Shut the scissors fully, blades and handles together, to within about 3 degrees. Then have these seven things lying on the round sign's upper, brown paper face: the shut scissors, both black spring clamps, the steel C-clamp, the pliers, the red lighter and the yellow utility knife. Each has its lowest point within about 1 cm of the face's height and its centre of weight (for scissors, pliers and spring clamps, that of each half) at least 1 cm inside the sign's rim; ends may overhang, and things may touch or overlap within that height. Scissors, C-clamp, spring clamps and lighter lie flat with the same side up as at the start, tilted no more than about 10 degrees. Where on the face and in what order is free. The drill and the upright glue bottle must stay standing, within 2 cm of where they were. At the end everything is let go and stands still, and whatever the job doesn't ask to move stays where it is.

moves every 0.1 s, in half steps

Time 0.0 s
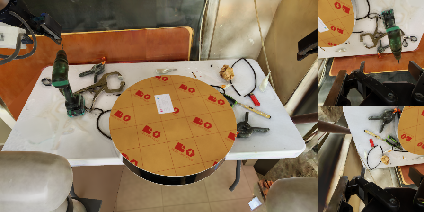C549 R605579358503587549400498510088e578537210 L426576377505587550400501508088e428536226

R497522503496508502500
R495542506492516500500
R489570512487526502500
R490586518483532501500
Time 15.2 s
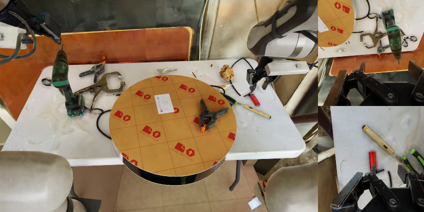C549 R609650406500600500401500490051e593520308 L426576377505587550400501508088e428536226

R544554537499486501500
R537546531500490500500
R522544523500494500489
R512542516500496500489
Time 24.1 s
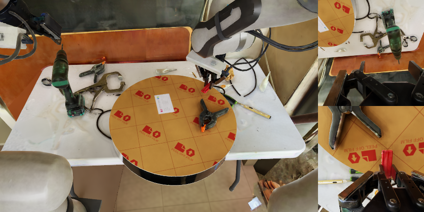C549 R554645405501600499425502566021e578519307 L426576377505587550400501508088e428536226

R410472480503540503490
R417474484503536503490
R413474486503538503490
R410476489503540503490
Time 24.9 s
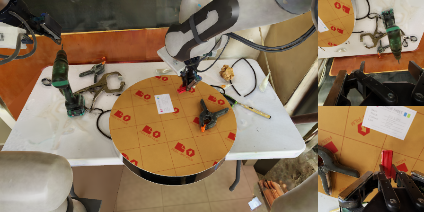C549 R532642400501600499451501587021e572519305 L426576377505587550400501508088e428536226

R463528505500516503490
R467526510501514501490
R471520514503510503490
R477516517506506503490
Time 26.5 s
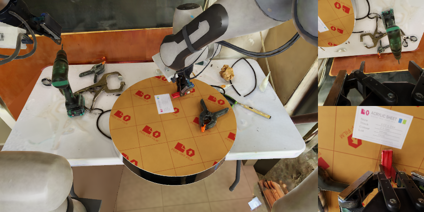C549 R527650401500600500459500591021e570522310 L426576377505587550400501508088e428536226

R499504501
hold
hold
hold
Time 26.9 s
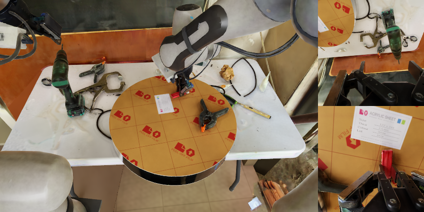C549 R526651401500600500459500591021e570522311 L426576377505587550400501508088e428536226

hold
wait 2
R501498499500498500516
R501496499500500500516
R501472499500500500516
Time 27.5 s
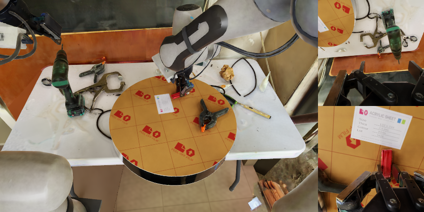C549 R527651401500600500459500591029e570522311 L426576377505587550400501508088e428536226

R503448497500500500508
R531434496500510500500
R558426490497518500500
R577430483497526500500
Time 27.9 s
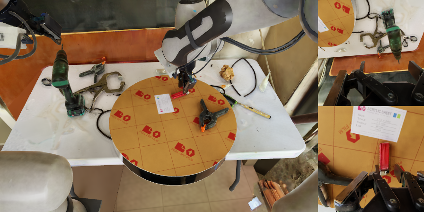C549 R531645403501600502463499593037e571520307 L426576377505587550400501508088e428536226

R591450477496532502500
R593472468496534504500
R596488463495536506500
R566492466495526506500
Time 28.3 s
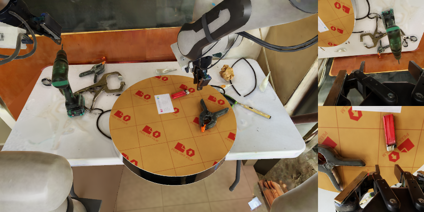C549 R546642402503600501478500598037e575517303 L426576377505587550400501508088e428536226

R564494471496528507500
R564492474499530507500
R577494475499534507500
R558492477499526507500
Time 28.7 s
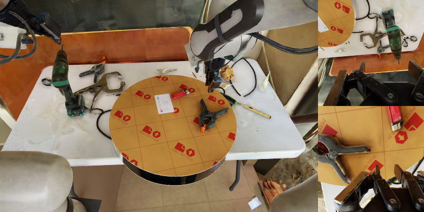C549 R555643400503600500490500599037e577516301 L426576377505587550400501508088e428536226

R561490477499528507500
R564490477500530508500
R575492476502534507500
R556492477502526507500
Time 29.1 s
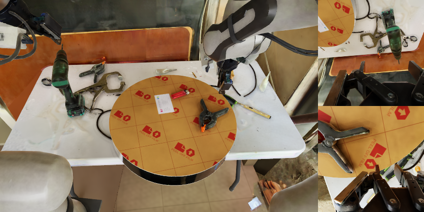C549 R567644399503600500504500600037e579516300 L426576377505587550400501508088e428536226

R560492476502528507500
R563492476500530508500
R575492476500534508500
R556490480502528507500
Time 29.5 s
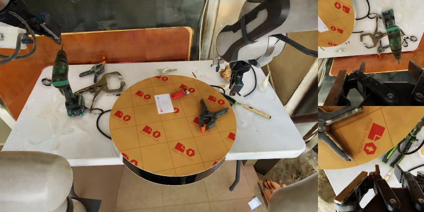C549 R580645397503600499519500598037e582515299 L426576377505587550400501508088e428536226

R560492481502528507500
R561494480502530507500
R573496479502534507500
R554494482502526507500
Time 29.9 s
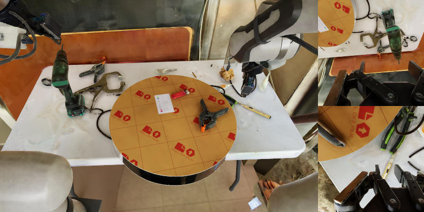C549 R591646396503600499533500594037e584515298 L426576377505587550400501508088e428536226

R556498483502528507500
R557506484502530507500
R569512484502534507500
R552512488502526507500
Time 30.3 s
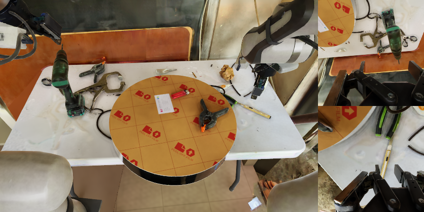C549 R601647394503600499544499590037e586515298 L426576377505587550400501508088e428536226

R546528491502524507500
R535542494502520507500
R531552496500520508500
R528554499500518508500
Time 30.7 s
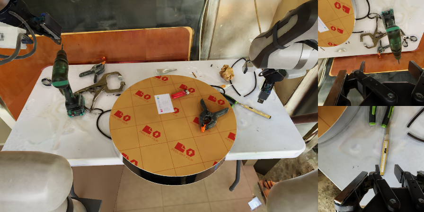C549 R609652392503600500553499585037e587516300 L426576377505587550400501508088e428536226

R524544500499516507500
R513538504500510506500
R503530506500508506500
R498524509502506507500
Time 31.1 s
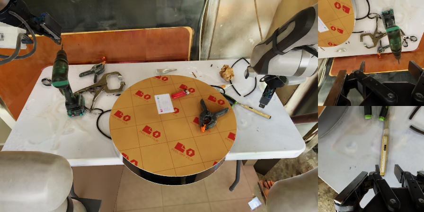C549 R612658392503600499557499582037e588518305 L426576377505587550400501508088e428536226

R496522507502506507500
R496522507502504507500
R496522504500504506500
R496522504500504506500
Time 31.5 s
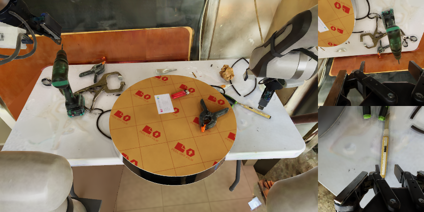C549 R612661392503600499557499582037e589519307 L426576377505587550400501508088e428536226

R496518504500502506500
R495512506500504506500
R495508506500504506500
R495504506502504507500
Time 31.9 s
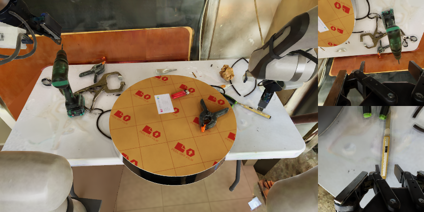C549 R612663392503600499557499582037e589519308 L426576377505587550400501508088e428536226

R495502506502504507500
R495502506502502507500
R497502506
R499502504
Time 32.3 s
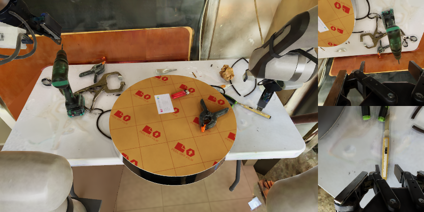C549 R612663392500600500559500581037e589519308 L426576377505587550400501508088e428536226

R499502504
R500500506
R500500506
R499500504
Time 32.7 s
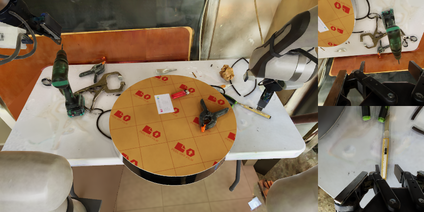C549 R612663393500600500558500581037e589520308 L426576377505587550400501508088e428536226

hold
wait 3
R503516497499502499500
R504534496499504499500
R504540496
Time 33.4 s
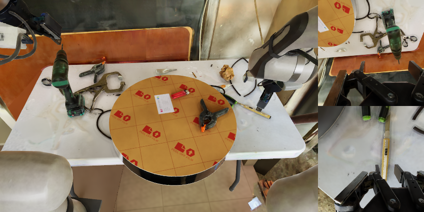C549 R612665392500600500558501581037e589520310 L426576377505587550400501508088e428536226

R503542497
R503536500
R501526501
R500516503
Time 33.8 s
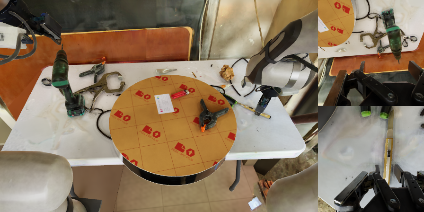C549 R612671392500600499559501581037e590523313 L426576377505587550400501508088e428536226

R500508503
hold
hold
hold
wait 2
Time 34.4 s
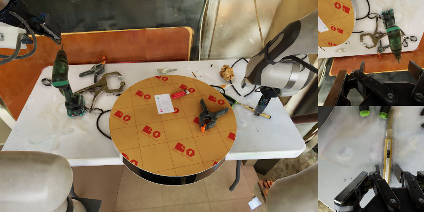C549 R612671392500600499559501581037e590523314 L426576377505587550400501508088e428536226

hold
hold
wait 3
R499500499500502500463
R499500499500502500463
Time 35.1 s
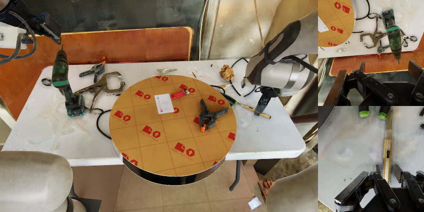C549 R612671392500600500559500581026e590523314 L426576377505587550400501508088e428536226

R499500499500502500465
R499500499500502500482
R499500499500502500486
R500500497500500500486
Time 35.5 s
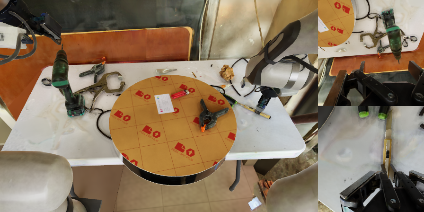C549 R612671392500600500560500580014e590523314 L426576377505587550400501508088e428536226

R500500497500500500486
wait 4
R500474497
R500448497
R482406502
R463366505
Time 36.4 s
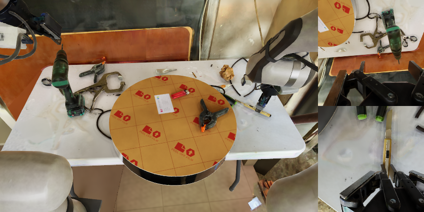C549 R611667393499600500560500580014e589522311 L426576377505587550400501508088e428536226

R439366507
R427380509
R424408507
R445440501497498494490
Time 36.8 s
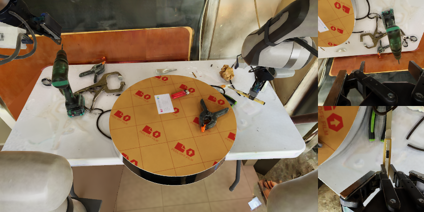C549 R599651396497600502561500580014e586516302 L426576377505587550400501508088e428536226

R446458503497498494490
R442466507495498493490
R433464512495498493490
R445464510495496493490
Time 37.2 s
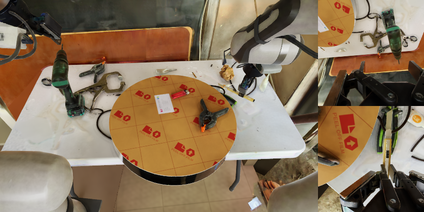C549 R588649398497600501561501579014e583516300 L426576377505587550400501508088e428536226

R441462514497496494490
R441462514497498494490
R433462518497498494490
R447466514495498493490
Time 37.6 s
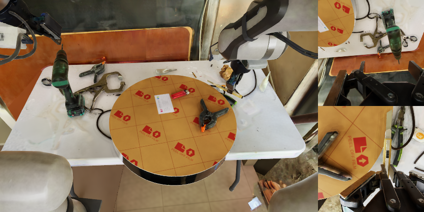C549 R576646400497600501560501580014e581516300 L426576377505587550400501508088e428536226

R441468517497498492490
R440470519497498492490
R433472523497498492490
R446476521497498492490
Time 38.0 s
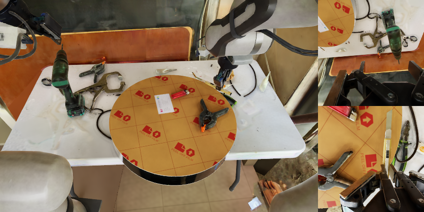C549 R564643401497600501561501580014e579516300 L426576377505587550400501508088e428536226

R456496522497498492490
R470514521497498492490
R478524521497498492490
R484526523497498492490
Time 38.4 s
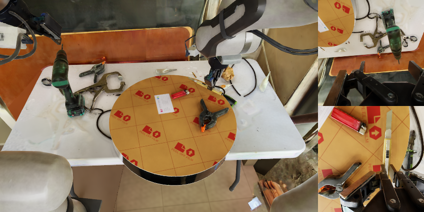C549 R557644402497600500561502580014e577517302 L426576377505587550400501508088e428536226

R487522526498498493490
R491514527500498492490
R500512524501498493490
R504512522501498493490
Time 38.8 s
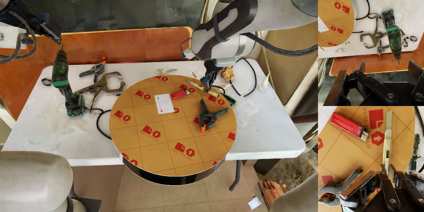C549 R554648403497600499561503580014e576518305 L426576377505587550400501508088e428536226

R509514519501498493490
R509514519501498493490
R509516519501498493490
R511512518501498493490
